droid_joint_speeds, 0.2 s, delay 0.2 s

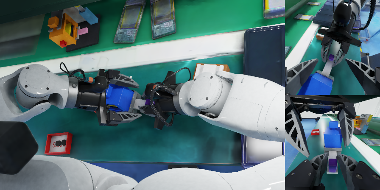R joints -45 -43 1 -108 42 1 14, 294 89 64, 11 91 -40, 99 -11 1, 27. L joints 53 -10 -25 -131 -44 33 -25, 285 96 104, 17 -61 -78, -96 -26 -1, 78. Camera 19 -339 817, 32 48 -82, 17 -88 -45

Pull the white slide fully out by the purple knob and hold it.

[-0.02, -0.08, -0.02, 0.08, -0.03, -0.02, -0.02, 0.66, 0.00, 0.00, 0.00, 0.00, 0.00, 0.00, 0.00, 0.00]
